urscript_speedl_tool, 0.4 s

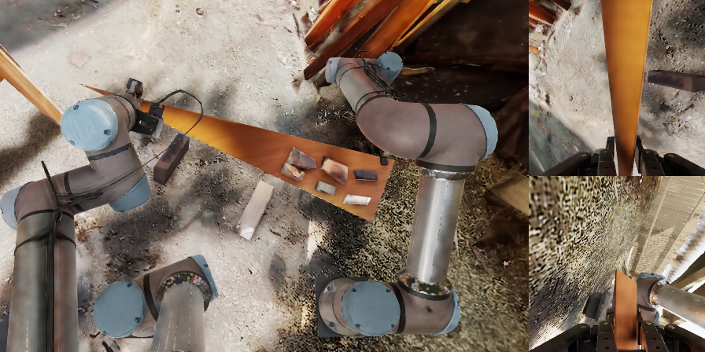R 414 888 409, 1 11 -99, 28 -96 -11, 25. L -287 658 448, -12 75 65, -36 58 -73, 25. Camera 1076, 4 93 37, 100 -5 0

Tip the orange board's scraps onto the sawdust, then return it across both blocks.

speedl(in_tool([0.027, 0.006, -0.002, -0.02, 0.06, -0.05]), a=5) # right
rq_move(255) # right
speedl(in_tool([0.033, 0.000, -0.049, -0.02, -0.07, -0.02]), a=5) # left
rq_move(254) # left
